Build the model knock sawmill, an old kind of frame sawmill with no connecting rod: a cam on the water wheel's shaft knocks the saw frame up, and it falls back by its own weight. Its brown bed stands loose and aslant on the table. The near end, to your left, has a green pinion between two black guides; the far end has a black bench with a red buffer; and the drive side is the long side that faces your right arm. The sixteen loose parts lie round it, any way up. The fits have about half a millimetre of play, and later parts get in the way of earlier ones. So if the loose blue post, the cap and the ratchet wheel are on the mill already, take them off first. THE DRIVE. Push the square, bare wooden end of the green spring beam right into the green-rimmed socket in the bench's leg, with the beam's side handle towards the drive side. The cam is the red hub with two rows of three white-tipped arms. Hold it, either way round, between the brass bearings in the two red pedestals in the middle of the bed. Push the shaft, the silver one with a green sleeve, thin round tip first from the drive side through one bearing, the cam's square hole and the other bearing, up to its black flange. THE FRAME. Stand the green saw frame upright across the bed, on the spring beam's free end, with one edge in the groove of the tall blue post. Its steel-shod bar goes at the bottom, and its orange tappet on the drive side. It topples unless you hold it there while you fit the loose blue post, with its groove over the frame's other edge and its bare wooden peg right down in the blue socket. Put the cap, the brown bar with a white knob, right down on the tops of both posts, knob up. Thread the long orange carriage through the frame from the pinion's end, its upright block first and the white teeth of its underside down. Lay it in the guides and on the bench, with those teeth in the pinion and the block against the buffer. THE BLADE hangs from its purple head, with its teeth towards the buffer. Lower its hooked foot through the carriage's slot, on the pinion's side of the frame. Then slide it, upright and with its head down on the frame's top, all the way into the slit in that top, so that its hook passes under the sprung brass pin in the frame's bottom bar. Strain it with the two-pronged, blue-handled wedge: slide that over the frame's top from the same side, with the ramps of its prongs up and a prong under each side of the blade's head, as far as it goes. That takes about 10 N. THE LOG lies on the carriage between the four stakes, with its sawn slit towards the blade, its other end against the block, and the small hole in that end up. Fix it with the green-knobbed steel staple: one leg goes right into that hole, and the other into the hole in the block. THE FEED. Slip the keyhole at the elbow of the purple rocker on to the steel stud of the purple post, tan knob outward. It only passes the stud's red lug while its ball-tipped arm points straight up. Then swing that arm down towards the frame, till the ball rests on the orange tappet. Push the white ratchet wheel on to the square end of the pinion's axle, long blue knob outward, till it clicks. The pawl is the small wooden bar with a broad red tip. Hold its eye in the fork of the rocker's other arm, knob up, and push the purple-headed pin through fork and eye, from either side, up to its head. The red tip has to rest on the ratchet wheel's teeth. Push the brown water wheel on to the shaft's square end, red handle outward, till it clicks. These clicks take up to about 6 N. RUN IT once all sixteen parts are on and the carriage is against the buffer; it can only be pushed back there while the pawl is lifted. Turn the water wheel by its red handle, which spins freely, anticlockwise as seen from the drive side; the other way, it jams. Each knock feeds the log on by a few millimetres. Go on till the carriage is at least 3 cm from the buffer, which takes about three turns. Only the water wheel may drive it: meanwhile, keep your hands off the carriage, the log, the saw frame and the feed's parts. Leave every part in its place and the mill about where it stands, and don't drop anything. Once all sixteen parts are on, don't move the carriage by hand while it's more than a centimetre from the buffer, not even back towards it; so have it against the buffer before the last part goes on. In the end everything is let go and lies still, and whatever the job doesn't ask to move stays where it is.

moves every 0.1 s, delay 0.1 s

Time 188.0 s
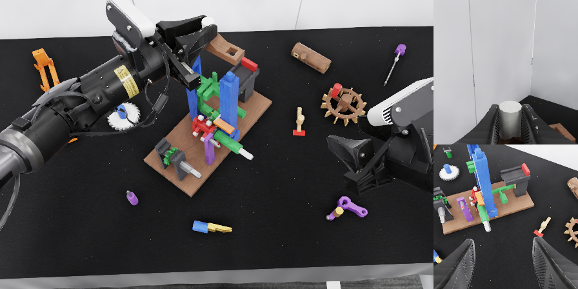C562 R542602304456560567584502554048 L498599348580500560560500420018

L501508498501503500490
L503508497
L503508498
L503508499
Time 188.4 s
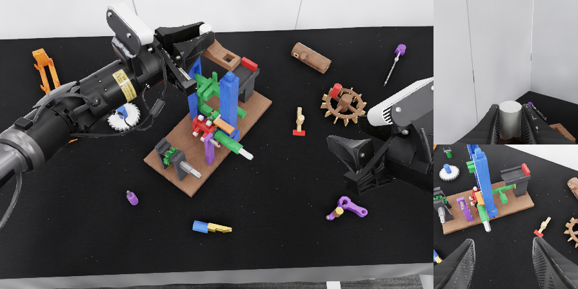C562 R542602304456560567584502554048 L498602348581501559559502419018

L503508499
L503504498
L502501498
L502499498
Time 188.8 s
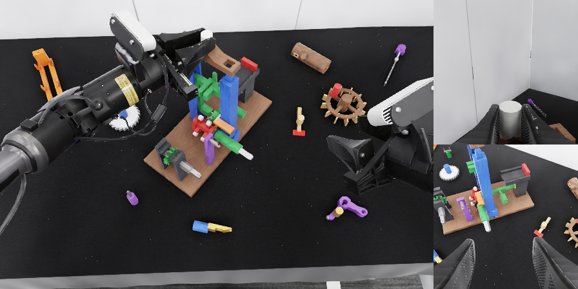C562 R542602304456560567584502554048 L498604348581501559559502419018

L503498498
L502498499
L502498499
L502499499
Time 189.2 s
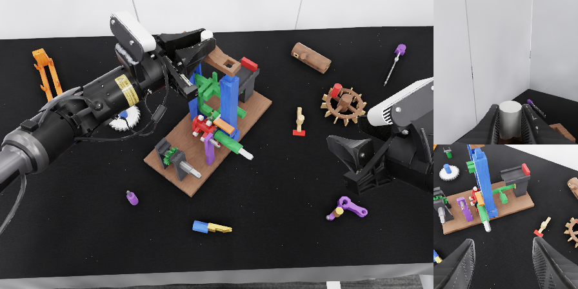C562 R542602304456560567584502554048 L498604348581501558558502419018

hold
hold
hold
hold
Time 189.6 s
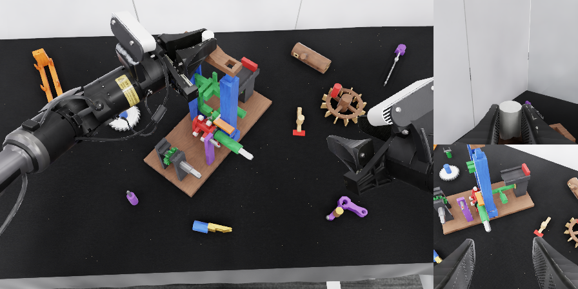C562 R542602304456560567584502554048 L498604348582500558558501418018

L500502500500500500507
L500505500
L500506500
L500506500
L500506500
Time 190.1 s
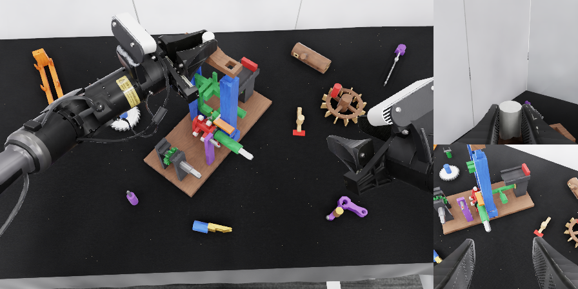C562 R542602304456560567584502554048 L498605348582500558558501418018

L500506500
L500506500
L500507500
L500507500
